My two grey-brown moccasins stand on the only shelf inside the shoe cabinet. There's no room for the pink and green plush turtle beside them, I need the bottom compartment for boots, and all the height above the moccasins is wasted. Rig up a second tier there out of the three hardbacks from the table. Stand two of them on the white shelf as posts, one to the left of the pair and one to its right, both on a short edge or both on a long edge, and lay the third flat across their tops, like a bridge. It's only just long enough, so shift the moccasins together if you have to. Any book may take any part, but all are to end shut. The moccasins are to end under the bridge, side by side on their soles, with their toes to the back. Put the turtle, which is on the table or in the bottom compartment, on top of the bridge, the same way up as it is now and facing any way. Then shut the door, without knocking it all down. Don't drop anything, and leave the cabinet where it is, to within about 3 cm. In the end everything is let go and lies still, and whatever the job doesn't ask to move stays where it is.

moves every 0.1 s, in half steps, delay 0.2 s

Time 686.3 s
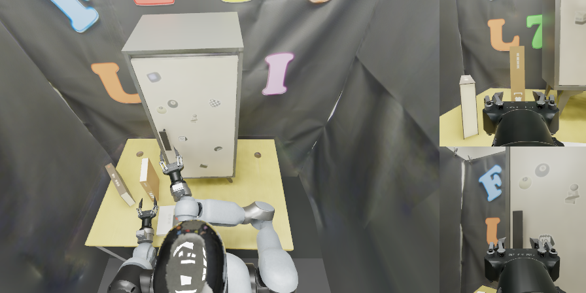C551 R431682400466480592594499534057e542736337 L390776386485507599599503515071e395746221

R491496523500502500500
R485492549
R483488553
R488490546e496460529
R488490540498502500500e498456531
R490488540
R493494523500500498460
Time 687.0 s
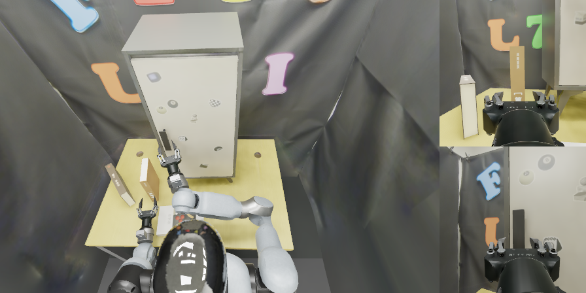C551 R427681408467481592594500534057e540731341 L390776386485507599599503515071e395746221

R497496508500500500460
R500496500500500500460
R500498500500500500472
R500498500500500500472
R500498500500500500472
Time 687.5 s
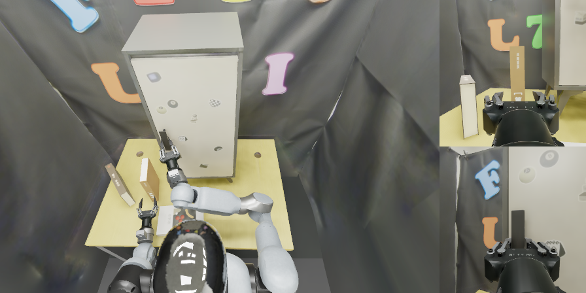C551 R426680414468482593594499533029e540727344 L390776386485507599599503515071e395746221

R504498469500490500490
R508498440500478500490
R511496424502474500490e574496495
R517496425502474502490e578492493
R519496424502474502490
R522496426500474500490
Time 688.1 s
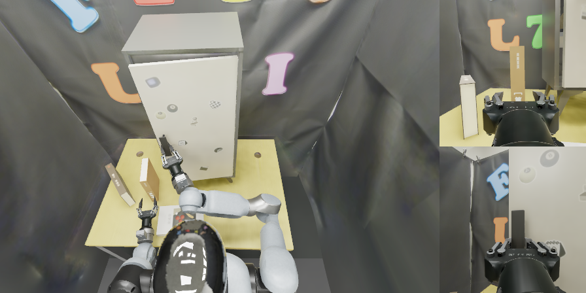C551 R428680402455482587589499546029e550727342 L390776386485507599599503515071e395746221

R528496427500474500490
R532496427500474502490
R532496431500476502490
R537496434500476502490
R541496433500474502490e587502445
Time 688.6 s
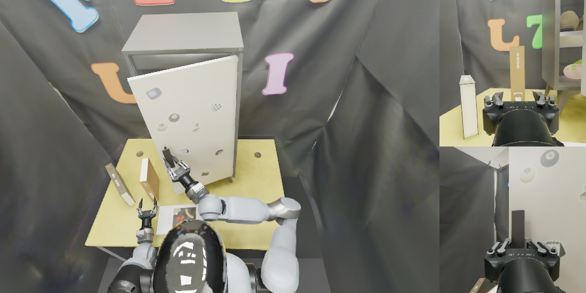C551 R433680384435482574575499566029e571726336 L390776386485507599599503515071e395746221

R543496435500474502490e584500439
R548496441500476502490
R550496442500476502490
R551496446500476500490
R555496450500478500490
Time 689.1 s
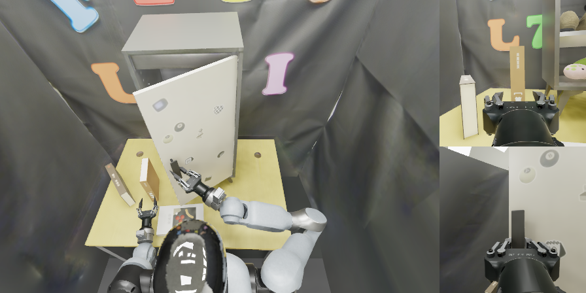C551 R444680367420482556558499582029e593723322 L390776386485507599599503515071e395746221

R558496453500482502490e573472415
R558496455500484502490e564470414
R561496459500486502490
R565496462500488500490
R564496465500490500490
